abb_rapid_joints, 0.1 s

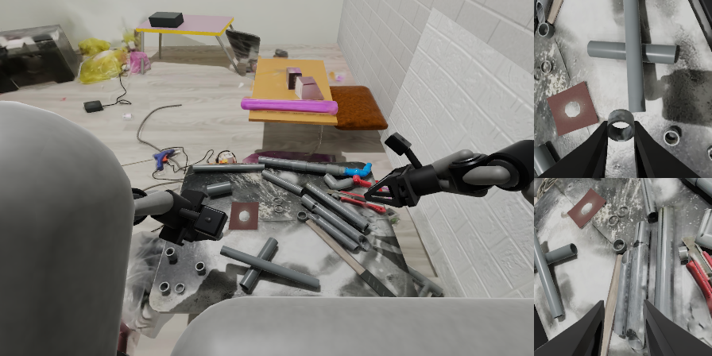R joints 10 62 9 -134 48 55 -42, 445 -166 147, 24 71 -66, 73 -58 -37, 30. L joints -39 89 -66 -126 -7 -11 -36, 352 182 134, 10 -51 -86, -88 35 -31, 20. Torso joints 160. Base. Camera 63 58 611, 68 2 -73, 1 -100 -2
T_ROB_R: MoveAbsJ [9.5,62.0,8.7,-134.3,47.6,54.8,-42.3], vmax, fine, tool0;
T_ROB_R: g_MoveTo 30.2;
T_ROB_L: MoveAbsJ [-38.8,88.8,-66.1,-125.9,-7.3,-11.1,-36.3], vmax, fine, tool0;
T_ROB_L: g_MoveTo 20.0;
Set_torso [160.0];
Set_base [0.0,0.0,0.0];

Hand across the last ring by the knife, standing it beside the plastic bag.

T_ROB_R: MoveAbsJ [9.8,64.0,9.0,-137.0,44.2,55.8,-38.1], vmax, fine, tool0;
T_ROB_L: MoveAbsJ [-40.4,90.9,-67.3,-127.8,-11.4,-6.2,-40.5], vmax, fine, tool0;
T_ROB_L: g_MoveTo 14.3;
Set_base [0.0,0.1,0.0];
